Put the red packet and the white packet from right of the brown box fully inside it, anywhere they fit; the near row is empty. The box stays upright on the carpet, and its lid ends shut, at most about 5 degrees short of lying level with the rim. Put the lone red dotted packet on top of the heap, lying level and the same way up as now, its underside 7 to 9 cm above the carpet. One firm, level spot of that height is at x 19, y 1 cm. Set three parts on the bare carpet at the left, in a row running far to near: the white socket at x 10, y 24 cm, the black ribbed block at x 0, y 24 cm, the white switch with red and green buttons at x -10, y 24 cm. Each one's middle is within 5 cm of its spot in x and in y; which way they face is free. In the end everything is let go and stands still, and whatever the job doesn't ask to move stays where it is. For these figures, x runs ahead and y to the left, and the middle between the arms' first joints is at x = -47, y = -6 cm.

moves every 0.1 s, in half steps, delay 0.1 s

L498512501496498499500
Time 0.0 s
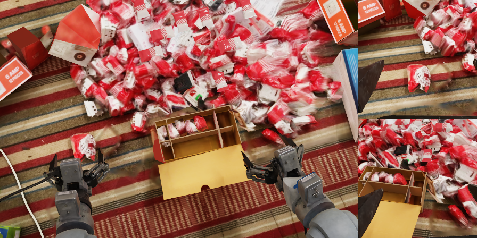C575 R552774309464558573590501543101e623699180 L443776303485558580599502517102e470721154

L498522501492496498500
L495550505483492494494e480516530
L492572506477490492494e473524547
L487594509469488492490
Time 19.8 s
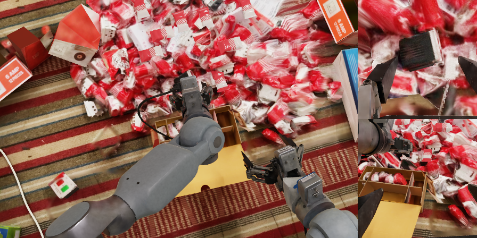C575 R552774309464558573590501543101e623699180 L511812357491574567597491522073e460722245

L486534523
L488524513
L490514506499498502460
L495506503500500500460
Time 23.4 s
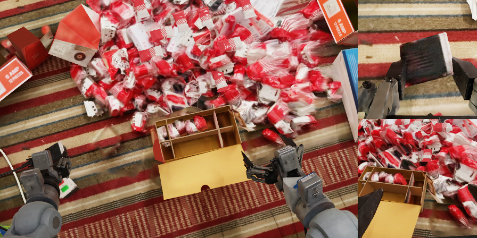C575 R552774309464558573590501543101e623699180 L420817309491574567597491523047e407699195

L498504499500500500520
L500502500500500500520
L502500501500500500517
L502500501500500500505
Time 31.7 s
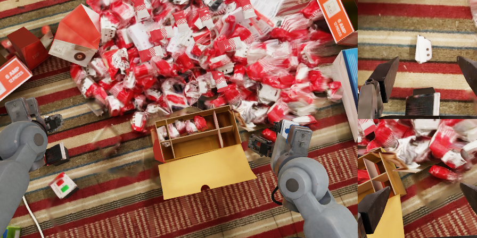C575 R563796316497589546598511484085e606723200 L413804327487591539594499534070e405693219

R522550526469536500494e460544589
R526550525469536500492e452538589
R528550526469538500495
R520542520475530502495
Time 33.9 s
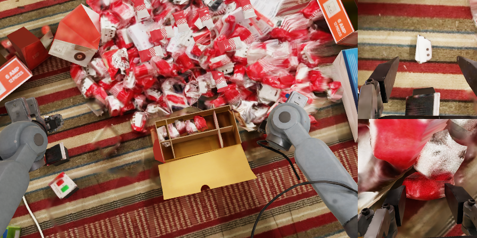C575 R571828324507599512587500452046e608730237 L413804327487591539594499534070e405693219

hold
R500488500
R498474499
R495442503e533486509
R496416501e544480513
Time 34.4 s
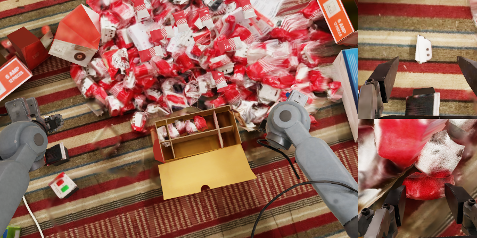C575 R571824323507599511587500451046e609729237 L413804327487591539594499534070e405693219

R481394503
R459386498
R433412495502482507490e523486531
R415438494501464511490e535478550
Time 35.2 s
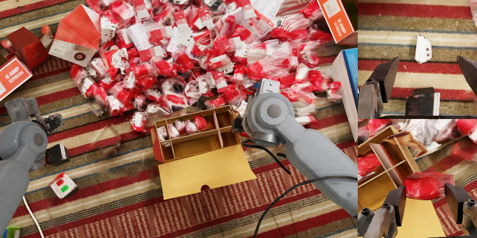C575 R545799318496599511598506483045e614726249 L413804327487591539594499534070e405693219

R386504479498450508490
R382508478497450510490
R402524481498464506490e464494559
R425540487499478504490e468490558
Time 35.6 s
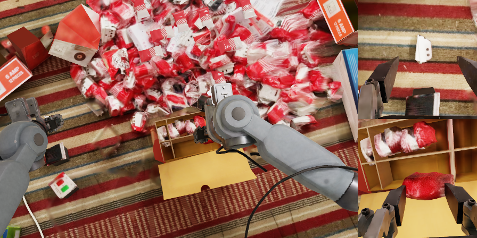C575 R520801314486599506598513517045e608726261 L413804327487591539594499534070e405693219

R462540496500490500490
R482534497
R494518498e497492520
R499506498e505490520
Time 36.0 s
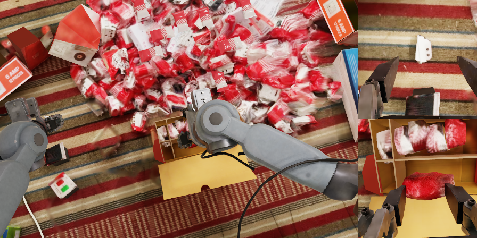C575 R512807312485599505596514524045e604725267 L413804327487591539594499534070e405693219

R503500503
R500502500
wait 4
R500510500
R499522502
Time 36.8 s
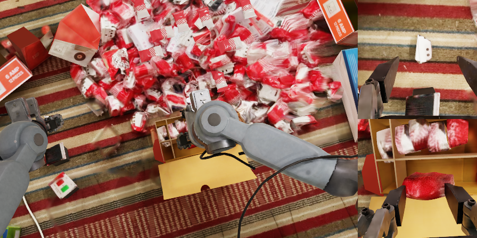C575 R512808312485599505596514524045e604723270 L413804327487591539594499534070e405693219

R498546501e497488528
R494566498e491486535
R503568503
R504564501
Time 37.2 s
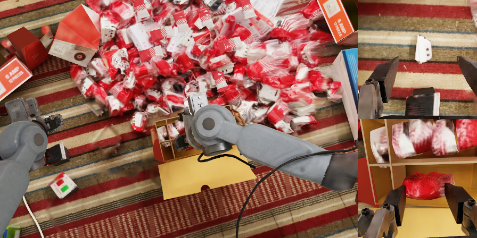C575 R510817313484599505596514524046e603722273 L413804327487591539594499534070e405693219

R498544499
R501530498e494484531
R499516502e500478541
R505508505
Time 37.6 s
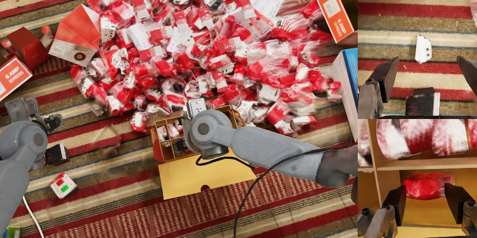C575 R510825312484599504596514524046e601721276 L413804327487591539594499534070e405693219

R504506501501500498514
R502504499498500499511
R500502500498500499508e501488521
Re501488519
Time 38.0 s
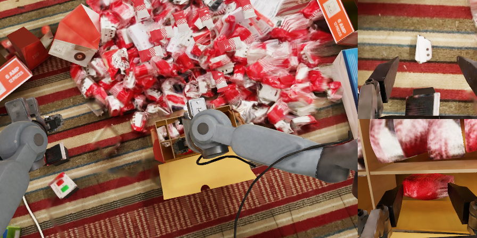C575 R510827313485599504596514524054e601720279 L413804327487591539594499534070e405693219

R503500503
hold
hold
hold
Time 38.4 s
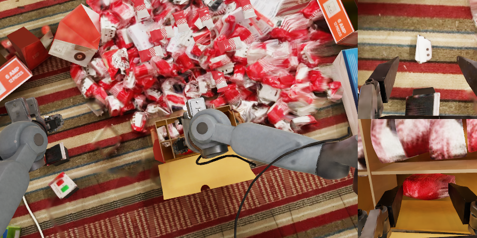C575 R510827313485599504596513524055e601719280 L413804327487591539594499534070e405693219

hold
hold
hold
hold
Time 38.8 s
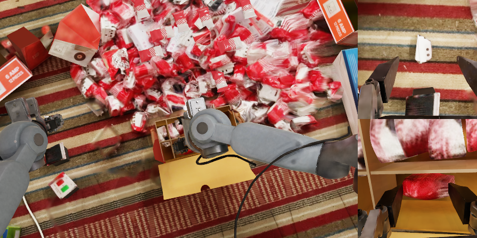C575 R510827313485599504596513524055e601718281 L413804327487591539594499534070e405693219

R500484500
R502470501
R502432501
R502402499e539468525
R515386504e553456528
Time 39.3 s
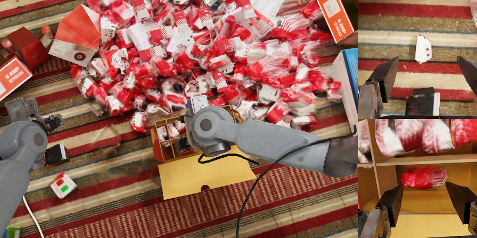C575 R512818312486599503597512523055e605716282 L413804327487591539594499534070e405693219

R531384508
R572424517504498499500
R600460528507498498500
R626488531506500493505
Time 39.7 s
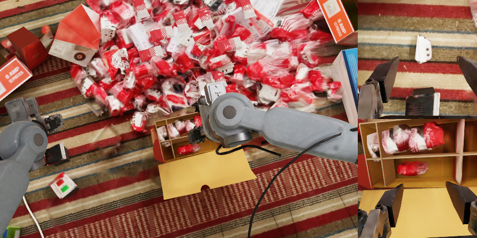C575 R524800315487599505596512524055e618706285 L413804327487591539594499534070e405693219

R627496529506502493505e584432489
R627498529506502493506e580428488
R630500532506500493500
R631502530504500493505
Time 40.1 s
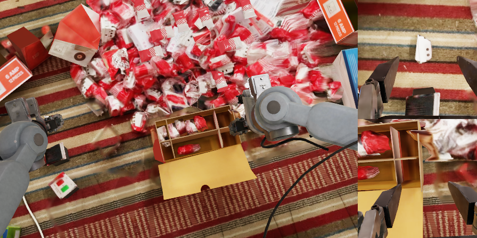C575 R550799322491599510597506523061e636693282 L413804327487591539594499534070e405693219

R631504528504500493500
R628514531504500493500
R632526532504502493500
R617544528
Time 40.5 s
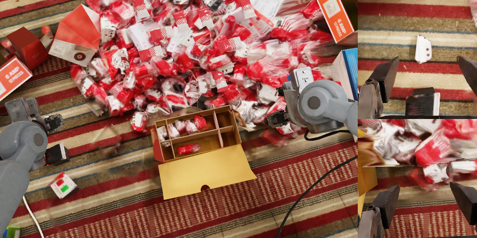C575 R576801329495599513597502523064e646682277 L413804327487591539594499534070e405693219

R604556523
R571546514e501490504
R549532509e497490510
R521514507
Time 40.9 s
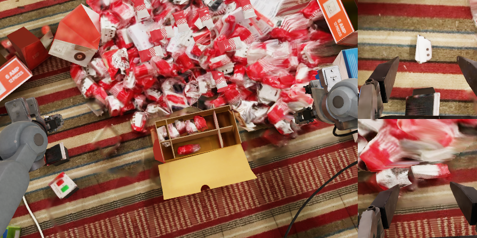C575 R593809333496599513597500523065e649678275 L413804327487591539594499534070e405693219

R510506503
hold
hold
R499518504
R500536506500496500500
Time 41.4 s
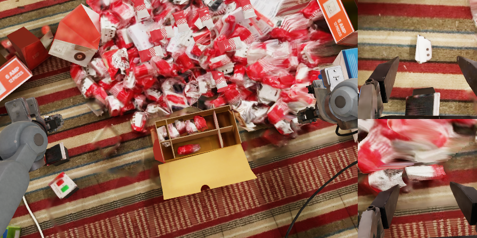C575 R595811333497599514597500523065e648678276 L413804327487591539594499534070e405693219

R498564506
R503586505498496499500
R504572501
R510548501
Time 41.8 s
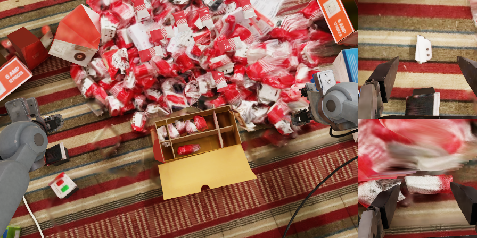C575 R593823335495599513597501526065e644685278 L413804327487591539594499534070e405693219

R507522504501502498460e488502515
R502510499501500498460e494492517
R501502502501500498460
R500500500500500500460
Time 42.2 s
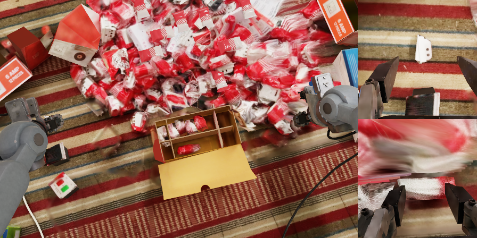C575 R595828335497599513597500525046e641687281 L413804327487591539594499534070e405693219

R498500499500500500460
R498500499500500500460
R498486499
R496470499
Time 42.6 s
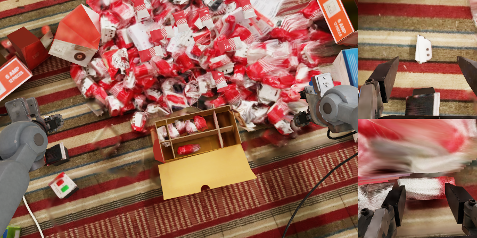C575 R595828335497599513597500525046e642686281 L413804327487591539594499534070e405693219

R494430500
R488400499
R458384495
R429384486
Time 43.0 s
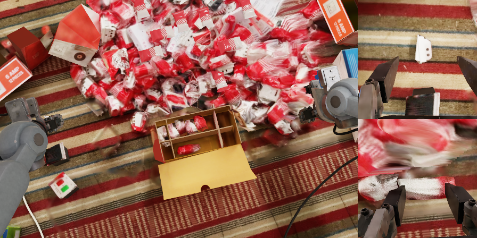C575 R595813335498599513597498524046e646679279 L413804327487591539594499534070e405693219

R389422473502498501490
R370458468503498495490
R350486457501498496490
R353494462501498496490e427564549
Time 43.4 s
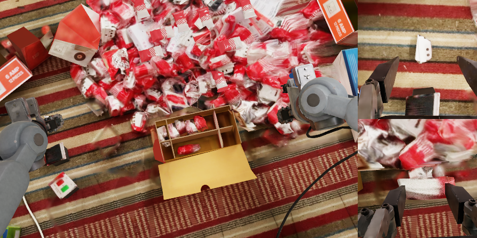C575 R575800329502599514597495523046e643680282 L413804327487591539594499534070e405693219

R359498462501500496490e415566548
R363500463502500494490
R365502461502500494490
R365502463502500494490
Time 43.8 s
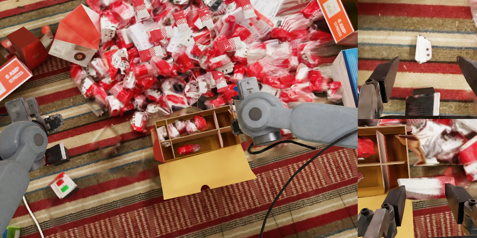C575 R546800322506599516597490523046e625695291 L413804327487591539594499534070e405693219

R384520470
R399536476501500496490
R451542491
R478540496
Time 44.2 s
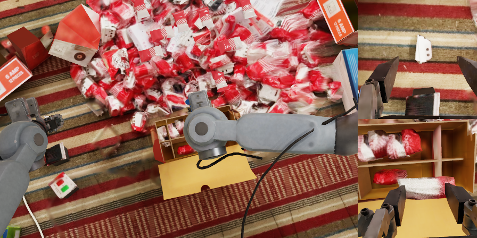C575 R523803316509598517597487523046e605705295 L413804327487591539594499534070e405693219

R503526503e487496509
R501510498e493492511
hold
hold
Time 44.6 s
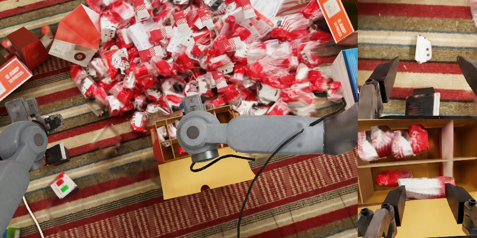C575 R522808316510598517596486523046e601706296 L413804327487591539594499534070e405693219

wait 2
R500510500
R500522500
R503546503
R507566504
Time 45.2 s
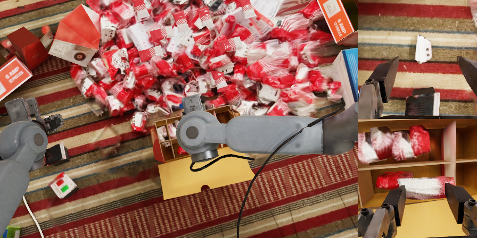C575 R521811317509598517597487523046e600707295 L413804327487591539594499534070e405693219

R512568503
R512562503
R508544502
R508532500
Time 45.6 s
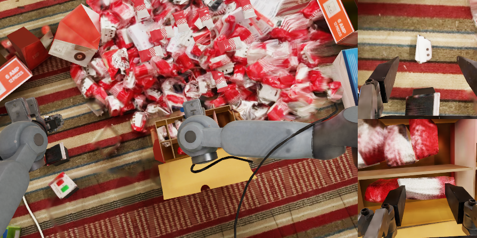C575 R522823318509598517597487522046e597710293 L413804327487591539594499534070e405693219

R504518501
R502510499
R501504498498500499514
R501504496498500499510
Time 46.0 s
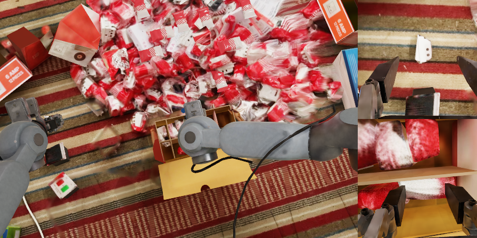C575 R523826318510598517597486522046e596711293 L413804327487591539594499534070e405693219

R501502498500500500507
hold
hold
hold
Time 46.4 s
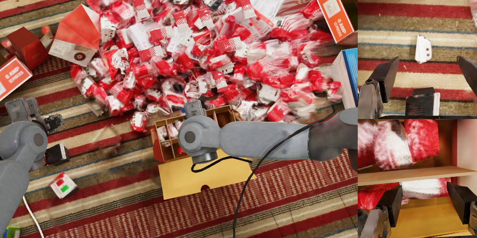C575 R523826318510598516597486522055e596711293 L413804327487591539594499534070e405693219

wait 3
R499488498
R497474497
R495442495
R495414497
R488390489
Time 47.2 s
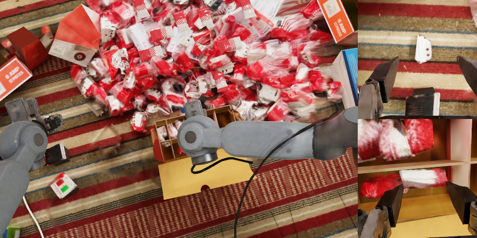C575 R523819316511598516596485522055e598709294 L413804327487591539594499534070e405693219

R487380480
R485400461503496513493
R486424449507494522493
R497454425507494535481e593472476
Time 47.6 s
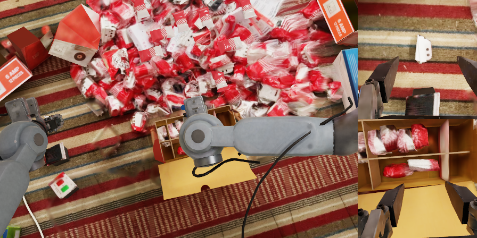C575 R522798311506598518597490522051e607704295 L413804327487591539594499534070e405693219

R494470412509492546484e612468457
R509486395509490546475
R505494384508490548482
R507504386506492547478
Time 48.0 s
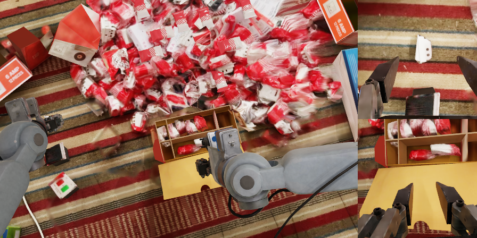C575 R520792296472592527594520528026e627698286 L413804327487591539594499534070e405693219

R511510395507492545485
R512538422505494528485
R514566446501498513493e511522457
R507580487e492534469
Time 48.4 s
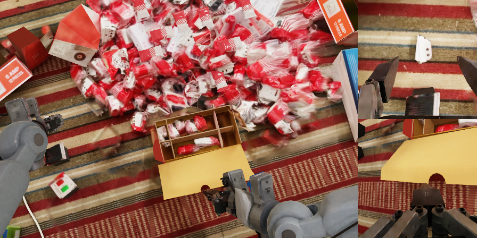C575 R520796278446579530583544534000e639695274 L413804327487591539594499534070e405693219

R507590512
R502562532
R502536533
R499514520
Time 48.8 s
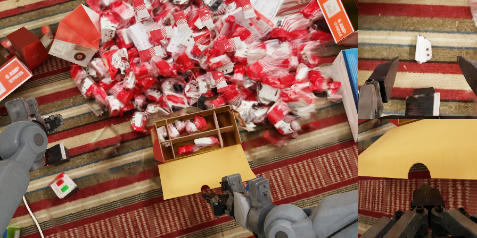C575 R520809280445578529583545534000e637701271 L413804327487591539594499534070e405693219

R499506510
hold
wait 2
R498502516
R494502530
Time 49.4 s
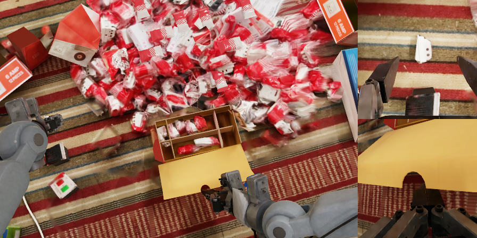C575 R519810281446579530583544534000e636701272 L413804327487591539594499534070e405693219

R488476545
R488452545
R485434550
R485430550
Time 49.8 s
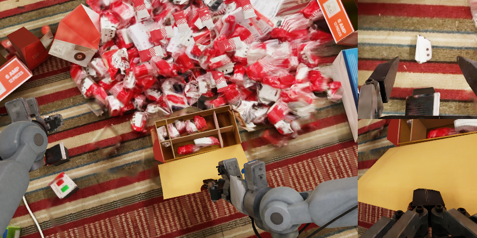C575 R518805289446579529583544534000e636699274 L413804327487591539594499534070e405693219

R481442565
R477458575e497492512
R477480587e489504510
R478496592
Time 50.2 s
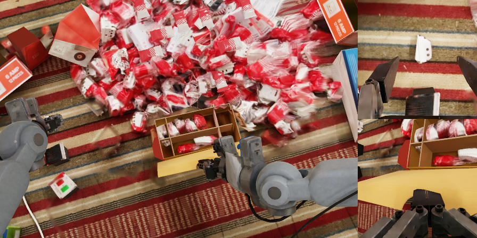C575 R514795301446579529583544534000e636696278 L413804327487591539594499534070e405693219

R480520592
R480538592
R486562577
R494578564
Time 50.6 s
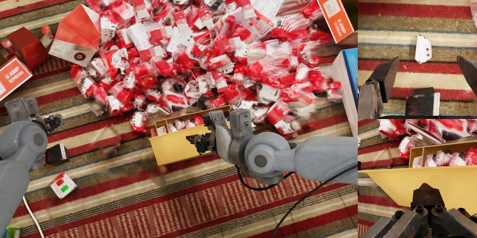C575 R508800317445578529582545535000e630700281 L413804327487591539594499534070e405693219

R502572540e467536493
R509560523e476530488
R508544510
R507534506
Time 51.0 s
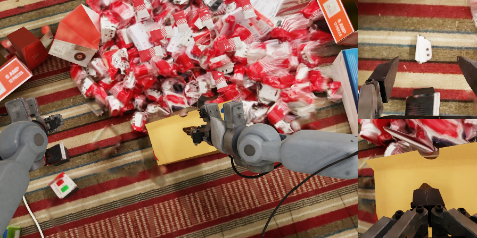C575 R507812324445578530582545534000e624706281 L413804327487591539594499534070e405693219

R505518503
R506510502
R504504499
R502504499
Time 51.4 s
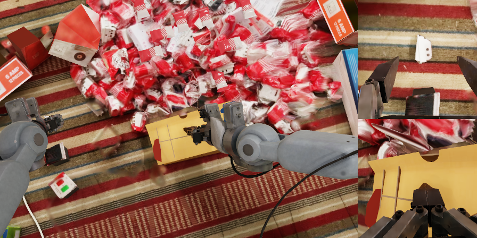C575 R507815325446578530583545534000e622707281 L413804327487591539594499534070e405693219

R502502499
R502502499
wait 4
R505490497498500499514
R507480496500500500509
R512450493500500500533
R517426490500500500527
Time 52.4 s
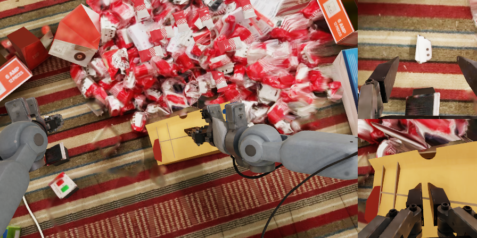C575 R509813324447579530583544534012e625705281 L413804327487591539594499534070e405693219

R516412488501498502540
R514410487501498504531
R507434489499498504529
R501454496501500502516e519488489
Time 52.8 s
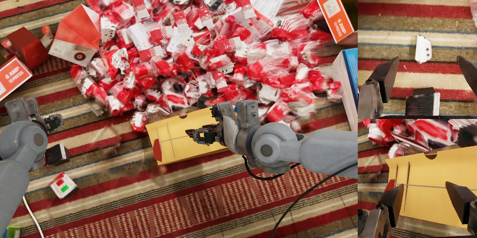C575 R514799321447579529583544534058e633698280 L413804327487591539594499534070e405693219

R498476499502500501508e509500490
R498490499
R498496501
R498496501
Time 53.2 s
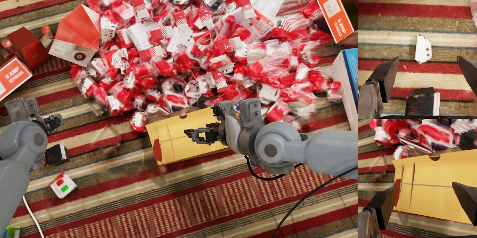C575 R514795321446579530583544534070e635697279 L413804327487591539594499534070e405693219

R498496501
hold
hold
hold
hold
